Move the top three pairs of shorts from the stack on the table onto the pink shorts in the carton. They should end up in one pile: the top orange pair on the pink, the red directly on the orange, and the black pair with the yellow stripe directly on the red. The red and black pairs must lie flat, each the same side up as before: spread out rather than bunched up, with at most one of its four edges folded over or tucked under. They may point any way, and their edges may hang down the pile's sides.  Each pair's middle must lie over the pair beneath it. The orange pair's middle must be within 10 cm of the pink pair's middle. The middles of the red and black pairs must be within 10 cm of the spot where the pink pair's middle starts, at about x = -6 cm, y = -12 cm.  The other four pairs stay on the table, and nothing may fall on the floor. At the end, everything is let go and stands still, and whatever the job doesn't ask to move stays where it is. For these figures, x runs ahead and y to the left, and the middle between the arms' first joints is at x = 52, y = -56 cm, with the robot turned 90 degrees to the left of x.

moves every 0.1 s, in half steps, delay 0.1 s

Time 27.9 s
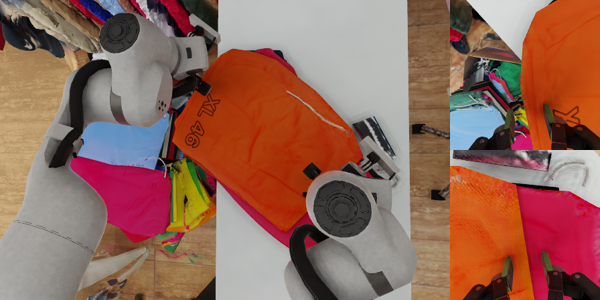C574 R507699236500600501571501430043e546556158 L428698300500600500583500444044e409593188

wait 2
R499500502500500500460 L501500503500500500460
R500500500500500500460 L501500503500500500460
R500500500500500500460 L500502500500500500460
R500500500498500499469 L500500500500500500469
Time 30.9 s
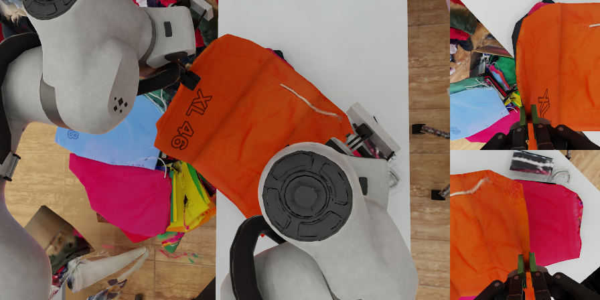C574 R498655244500600501571500430009e543548142 L438654293500600500583500444009e411574177

hold
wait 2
R489500498 L489500495
R481500496501498503491 L480500491
R455500491501496503491 L453500480501496498491
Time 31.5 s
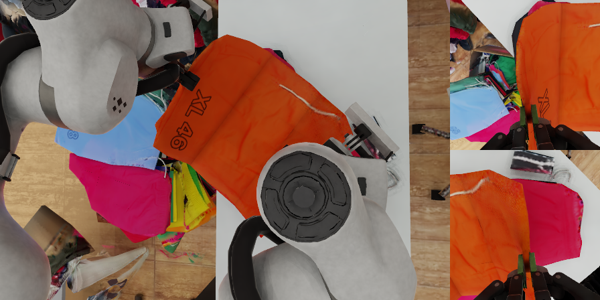C574 R497655244500600501571501430009e543548142 L436654293499600499583500444009e410573176

R440500488502494501491 L434500472501494498491
R413502481503492502491 L405500461501492498491
R403502482504492505491 L394500456501492498491
R397504480504492505491 L388500452503492499491
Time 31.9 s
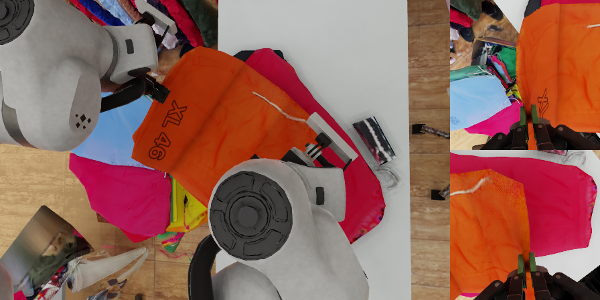C574 R482655240497600502575504434009e540548142 L420654286499600499586500448009e405565170

R394502481502490504491 L388500452503490499491
R393502482503490502491 L388502452501490498491
R394502481503492502491 L385502452501490498491
R394502481505492503491 L385500452501492498491
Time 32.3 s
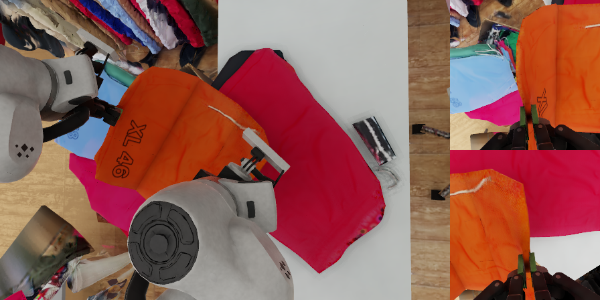C574 R460655235494600504579507440009e536551146 L395654276499600499589500455009e398557161

R394502481504490505491 L388500452501492498491
R395502483502490504491 L386500453501490498491
R395502483502492504491 L385502455503490499491
R393502482505492503491 L386500453503490499491
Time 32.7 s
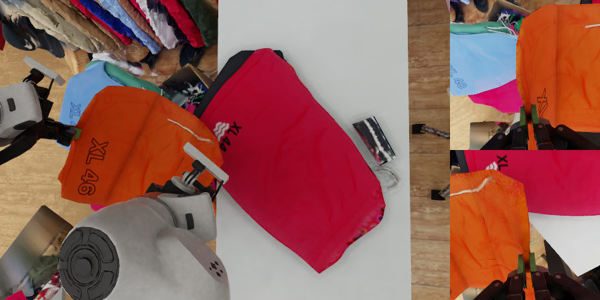C574 R437655231490599505583512446009e529555151 L370654266499600499592500461009e392553154

R394502478505490503491 L388500452501490498491
R394510481504488505491 L386510453501488498491
R393520482504486505491 L387518456501486498491
R396538482504490505491 L392536459503490499491
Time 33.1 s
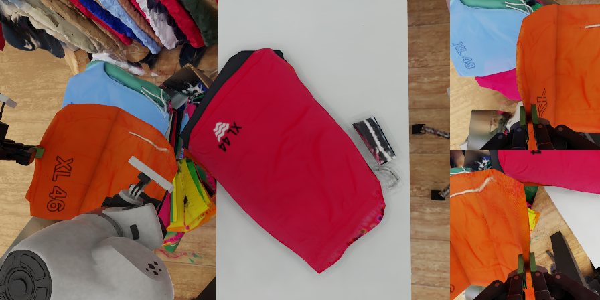C574 R415656226486599507587516454009e520562157 L345655256499600499595500470009e387552151

R397548480502494504491 L395546462503494499491
R405564483503496502491 L403566467
R407574487 L407574470503496499491
R417590486502498501491 L419590473
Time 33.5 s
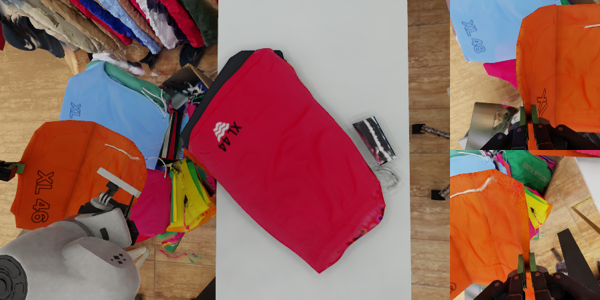C574 R395667220483598507589519458009e508574161 L322666247500600499597500474009e381555153

R425598489 L425598475
R434604493502498501491 L434604479501498498491
R437606493 L436606480
R438608491503500502491 L438608481500498500491
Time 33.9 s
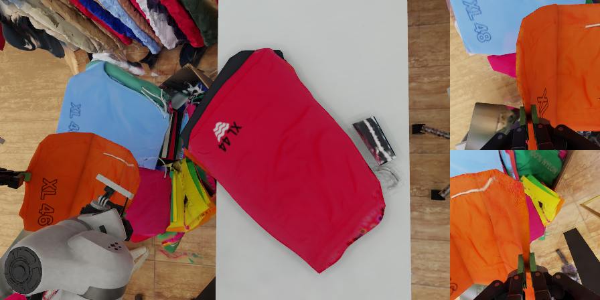C574 R380689216482598507590519460009e495592163 L307688241500600499597500476009e373563162

R439608494 L439606482502496501491
R449600496503498502491 L449598486
R457592499 L456590489
R479588502 L473588496
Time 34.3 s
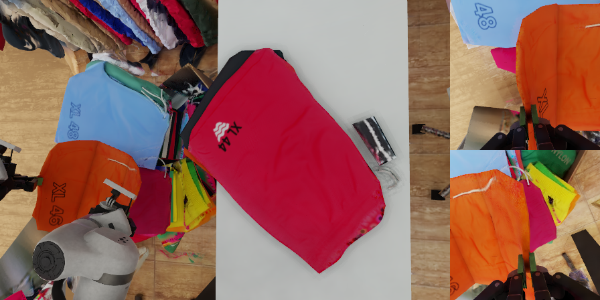C574 R369711214481598508590521462009e485613161 L296710237500600499598500478009e363576170

R492590504 L487590501
R511586502 L484584506
R520578499 L473576508
R529570493 L462570510
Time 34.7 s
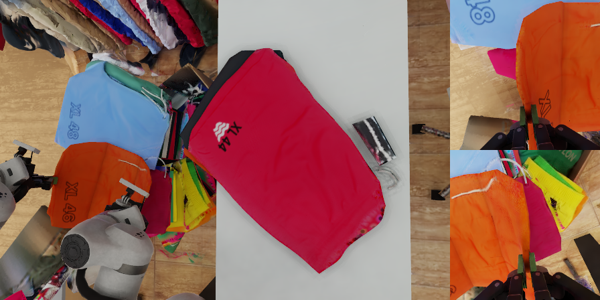C574 R368730213481598508590521462009e482630158 L292728237500600499598500478009e357588175

R533568494 L463570511
R531566494 L470568511
R525562495 L476564510
R518556495 L480554508
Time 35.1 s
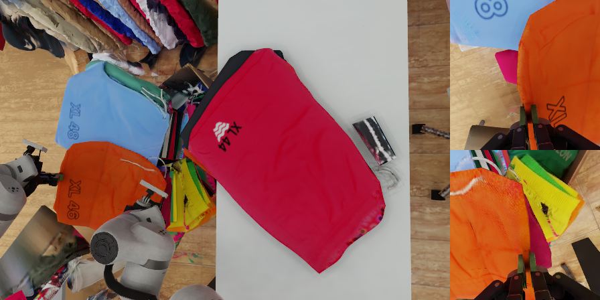C574 R375744211481598508590520462009e484631160 L285743239499600500598501478009e351602177

R515550496 L484546506
R510536500 L488534504
R507528500 L491526503
R502514501 L493512503
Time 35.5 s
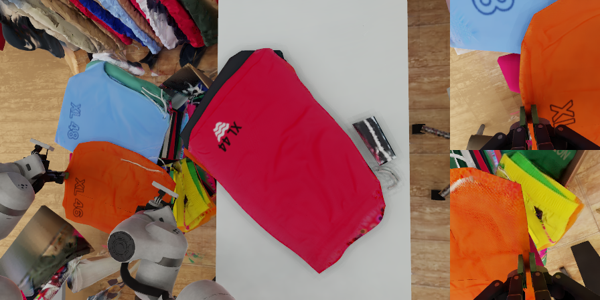C574 R378753210481598508590521462009e484635160 L283752240500600500598500478009e349612178

R499506502 L494502501
L497498498
hold
hold
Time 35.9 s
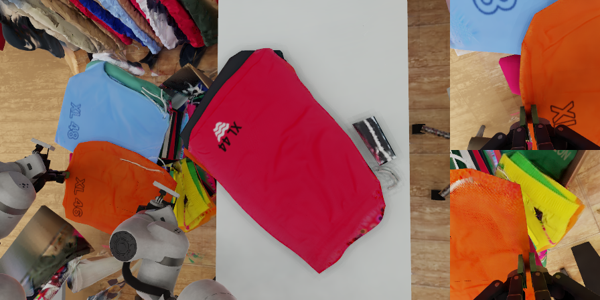C574 R378754210481598508590521462009e484636160 L282753241500600500598500478009e348614178

hold
hold
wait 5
R500500500500500500535 L500500500500500500535
R500500500500500500535 L500500500500500500535
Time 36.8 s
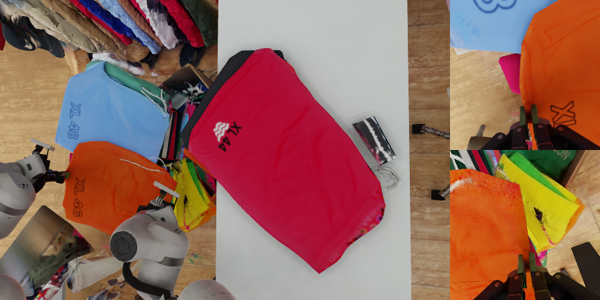C574 R378754210481598508590521462010e484636160 L282753240500600500598500478009e348614178

R500490500500500500533 L500488500500500500534
R499478497500498500524 L501476503500500500525
R502448497500498500515 L503448502500500500515
R507426497500500500506 L504430501500500500506
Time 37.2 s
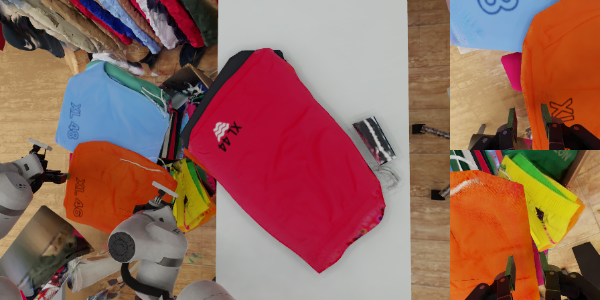C574 R377751211480598509590522462040e485633160 L281749240500600500598500478041e349610177

R518400495498502499500 L517402504500502500500
R526388494498504496500 L525388505498506499500
R535380492496506495500 L535380509498508499500
R538380490495506497500 L536380508498506499500
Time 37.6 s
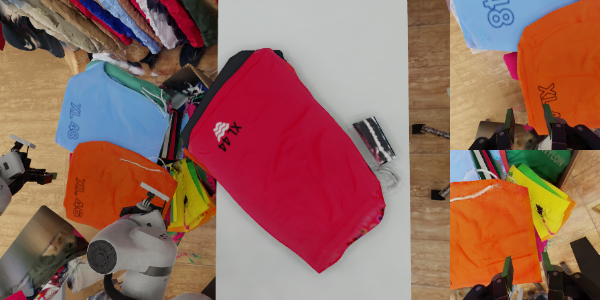C574 R380730211482598510589521460043e487612163 L285728242500600500597500475044e353594175

R538382490495504497500 L538382509500506500500
R538384490495504497500 L539382510500506500500
R546386490495504497500 L549386514500506500500
R554390489497504498500 L556392517497506501500
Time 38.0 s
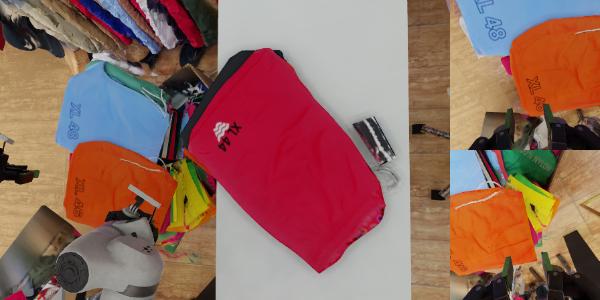C574 R387704211484598508588518455043e494589161 L293703245500600501595500470044e362577169

R572406491497504498500 L573406524497506501500
R578416489497504498500 L584416529500506500500
R591440488495506497500 L600440535500506500500
R601454487495506497500 L609454536500508500500
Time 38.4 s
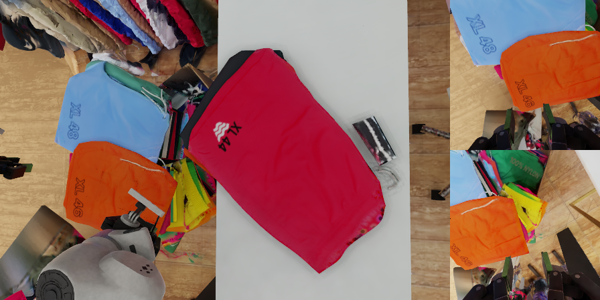C574 R401684211486599508586516451043e506571156 L309683250500600500594500465044e371565164

R606478488495506497500 L617478542499510502500
R606490488495508497500 L614488542500512500500
R606500488495508497500 L614500542500510500500
R604502489497506498500 L613502544500506500500
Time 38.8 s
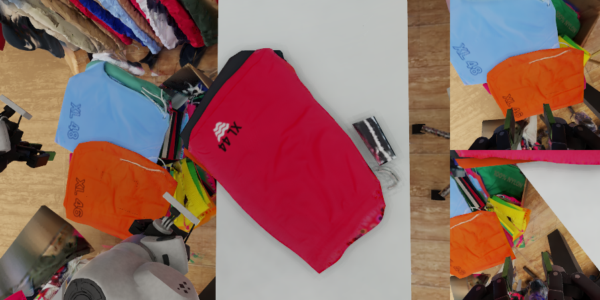C574 R423680210490599506582512445043e517559150 L334678259500600500590500457044e380561162

R606502491498504499500 L616504543499506502500
R606504488497504498500 L617502545500506500500
R607504489497504498500 L615502545502506501500
R606502491497504498500 L614504547502506501500
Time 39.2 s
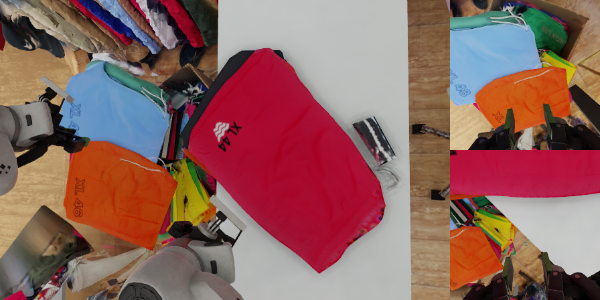C574 R445680210492600505580509441043e526552144 L359679268500600500588500453044e387561164

R606504491498506499500 L615504548500506500500
R604504489499506497500 L615504548500508500500
R604504489498504496500 L614502547499508502500
R604504489497504498500 L616502546499506502500
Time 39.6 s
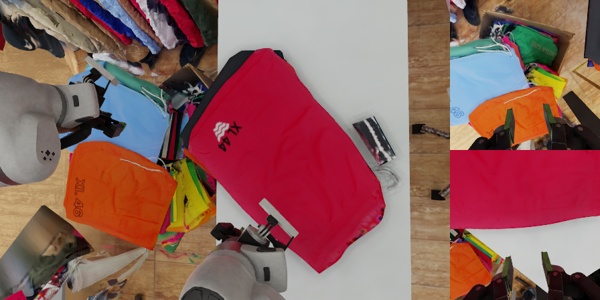C574 R467681209495600504577507437043e534547136 L384679277500600500585500447044e394564169

R605502492497504498500 L616504546499506502500
R606504491498504499500 L615504548500506500500
R604504489498506499500 L615504548500506500500
R604504489497506498500 L615502548498506499500
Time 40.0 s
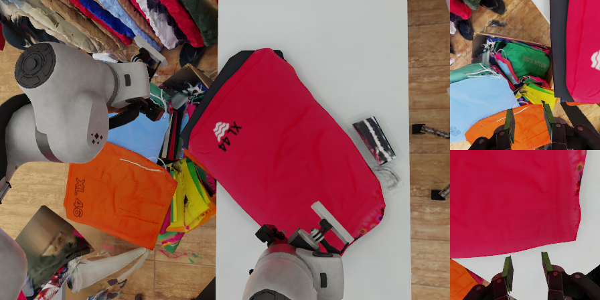C574 R489681208497600503574504433043e540544128 L409680286500600501582500443044e401570175

R602502493497504498500 L614502547497506501500
R598502492497504498500 L611502547500506500500
R584504490 L594502540500504500500
R570504490498502499500 L575502532500504500500
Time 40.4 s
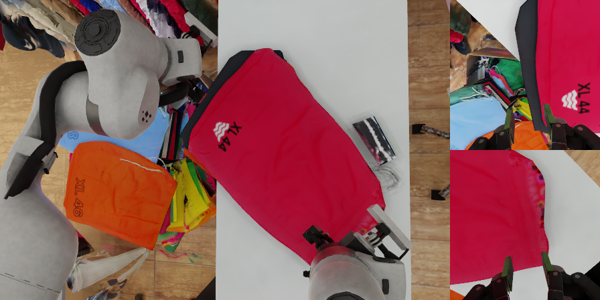C574 R509682208499600501571502430043e544543123 L433681295500600500579500439044e409580182

R543502493 L546500522
R529502493 L530500516
R512502494 L513500506
R506502495 L504500505
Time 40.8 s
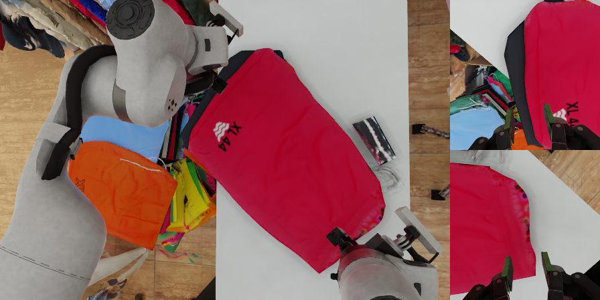C574 R518682208499600501570501429043e546543120 L443681298500600500578500437044e413587185

R501500496
R502500494
R502500494
R502500494
R501500498
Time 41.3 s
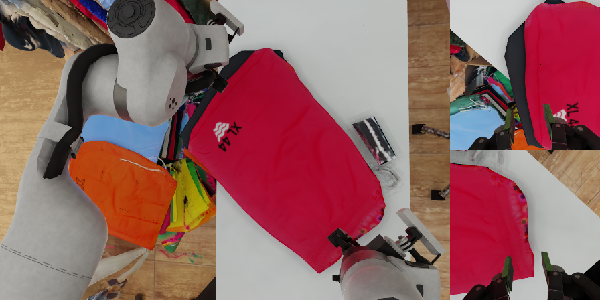C574 R518682207499600501571501429043e546543120 L443681299500600500578500437044e413588185

hold
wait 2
R500512500500502500500 L501512498
R500524500 L501522498500502500500
R500554500 L503550499
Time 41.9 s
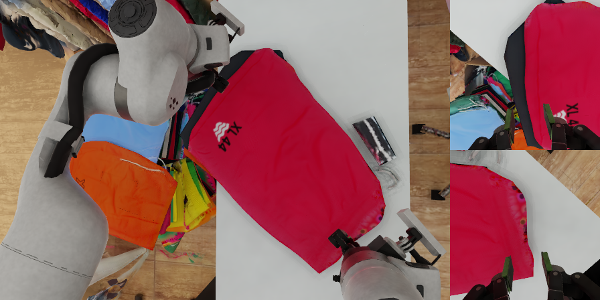C574 R518683207499600500570501429043e546543121 L443683299500600500578500437044e413589186

R502574501501502498500 L503570499500504500500
R502572501 L502568501
R499556504 L501552503
R499532504 L501526503
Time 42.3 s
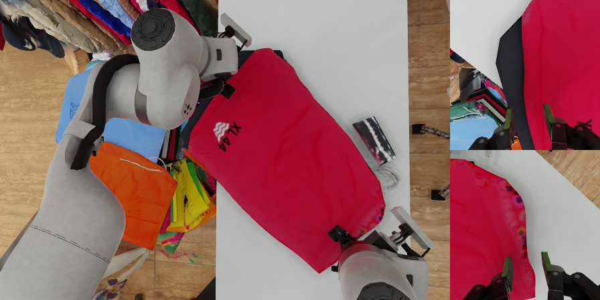C574 R519696206500600500570500428043e544545133 L443696298500600499577500436044e414594188

R501524503 L500522500
R501512503 L499512502
R501504503
hold
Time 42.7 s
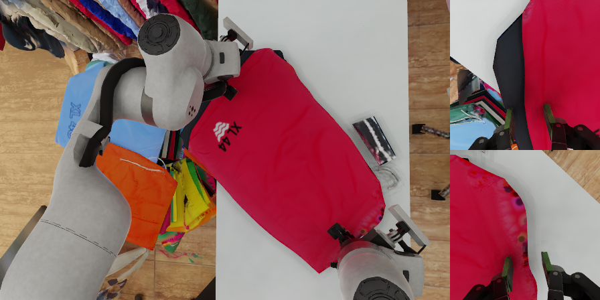C574 R519700206500600501570501428043e543546137 L443700298500600499577500436044e414596188

hold
hold
hold
hold
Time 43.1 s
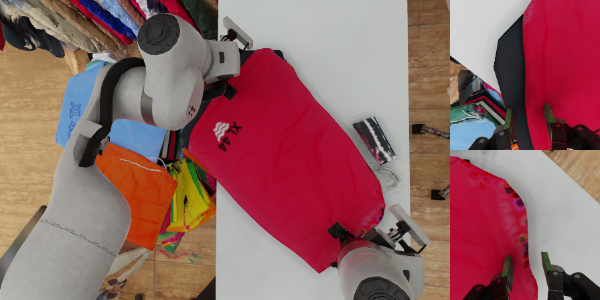C574 R519700207500600501570501428043e543546137 L443699299500600500577500436044e414596188

hold
hold
hold
hold
hold
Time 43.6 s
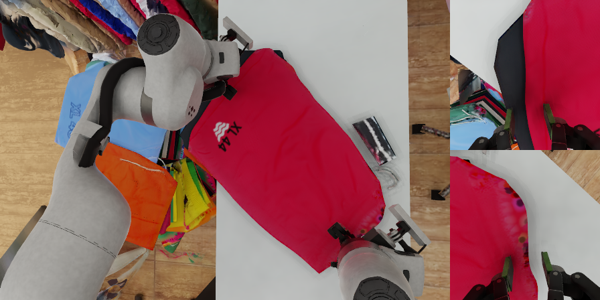C574 R519700207500600501570501428043e543546137 L443699299500600500577500436044e414595188

hold
hold
hold
hold
hold
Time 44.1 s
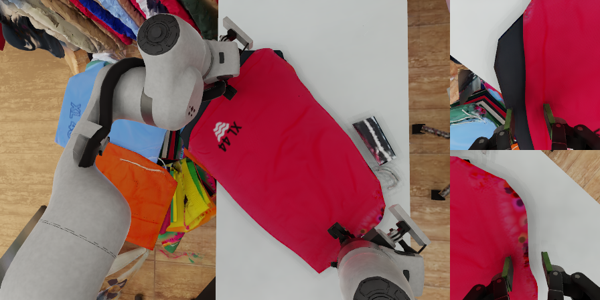C574 R519700207500600501570501428043e543546138 L443699299500600500577500436044e414595188

R500500500500500500460 L500498500500500500460
R500500500500500500460 L500498500500500500460
R500500500500500500460 L500500500500500500460
R500500500500500500470 L501500498500500500469
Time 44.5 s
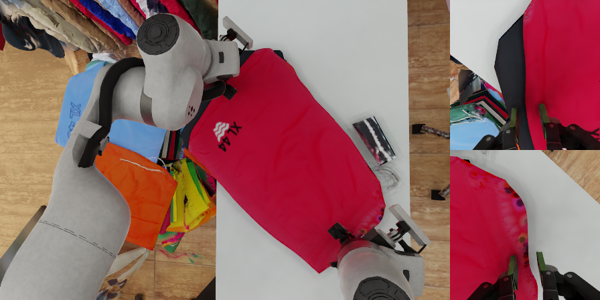C574 R519700207500600501570501428026e543546138 L443699299500600500577500436026e414595188

R500500500500500500479 L500500500500500500479
R501500498500500500488 L498498503502500501489
R502500497499500502491 L496500502500500500491
R502500497499500502491 L496500502500500500491
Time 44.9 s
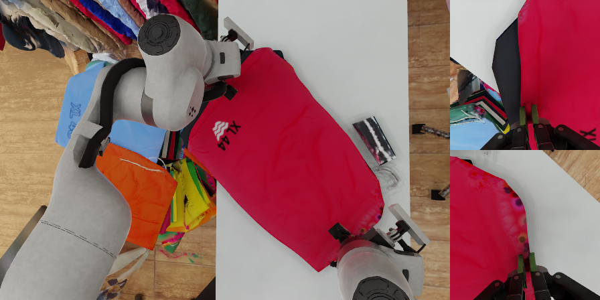C574 R518700207500600501570501428009e543546137 L444699298500600500577500436009e414595188

R500490500498500499491 L497488501500500500491
R499480502 L501478498
R494452505 L506454492
R489434512 L511438484
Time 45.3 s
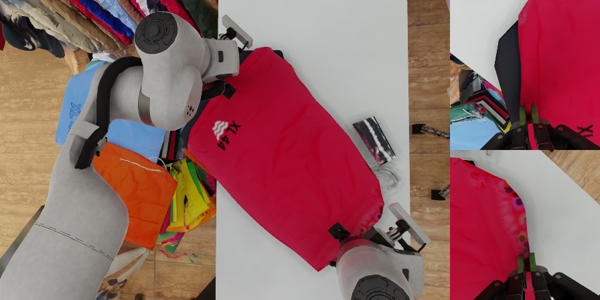C574 R518698207500600500570500428009e543546135 L444696298500600500577500436009e414593187

R479410524 L522416472
R469398534 L531404458
R466388539 L535396453
R468386536 L531394456
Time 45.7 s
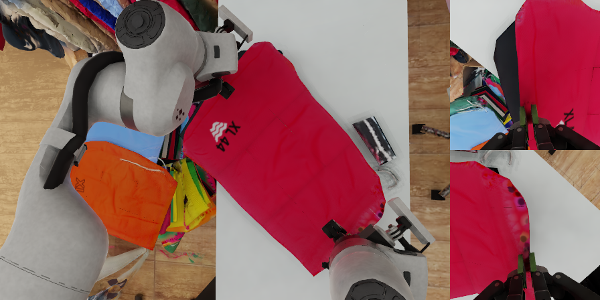C574 R514679212501600500570500428009e545543123 L448677294500600501577501436009e414582182

R480398522 L519406469
R490412510 L507418483
R499442502 L501450491
R498462503 L503470492
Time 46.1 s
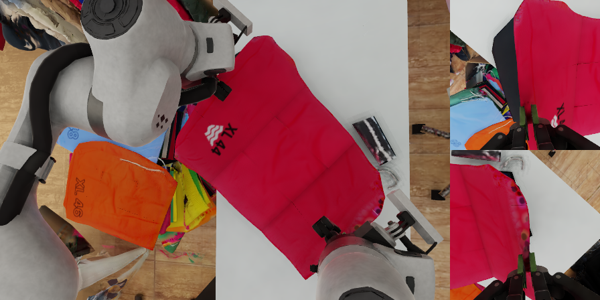C574 R511660216501600500570499428009e547542115 L450658290500600501577501436009e414574176

R498486503 L506490492
R497492505 L506496492
R498494503 L504500491
R498494503 L503500492
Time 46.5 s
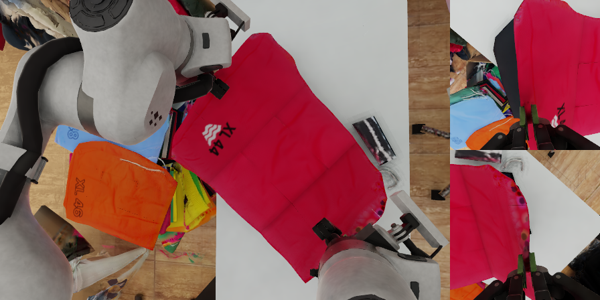C574 R511657216501600500570499428009e547542113 L450655290500600501577501436009e414574176

R498494503 L505500493
R497494505 L505500493
R498496503 L503500495
hold
hold
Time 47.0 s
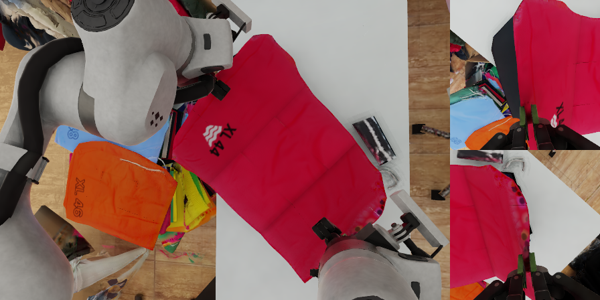C574 R511657216500600500570500428009e547542113 L451656290500600500577500436009e414574176

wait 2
R492500502 L491500496
R483500500501498503490 L480500494500498500491
R462502498501496503490 L454500485500494500491
R450502499501492503490 L436500480502492501491
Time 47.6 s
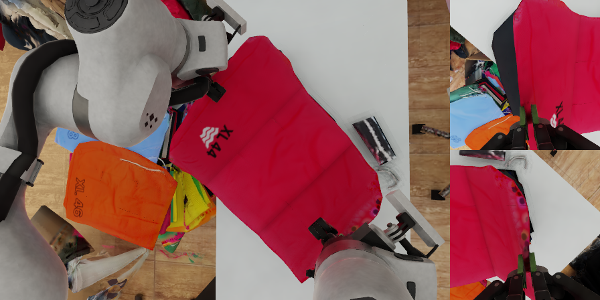C574 R509656216499600501570501429009e547542114 L448655288500600499578500437009e413572174

R425502499502490501490 L410502472503490499491
R414502501502490504490 L397502466503488499491
R406502498502488504490 L387502463501488498491
R406502498502488504490 L387502463501488498491
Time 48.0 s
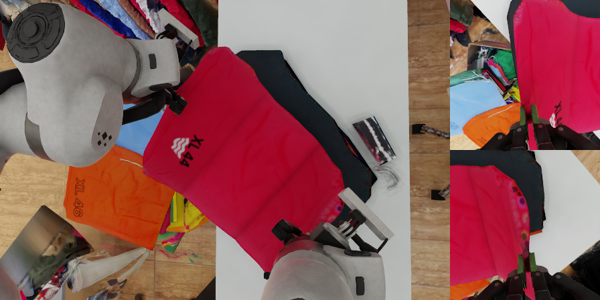C574 R493656216497600502576504435009e544542117 L428655282499600499582500443009e406563167

R405500500502488504490 L387502463501488498491
R405502500502488504490 L387502463503488499491
R408502500502488504490 L389500464503486499491
R406502498502488504491 L387502463502486501491
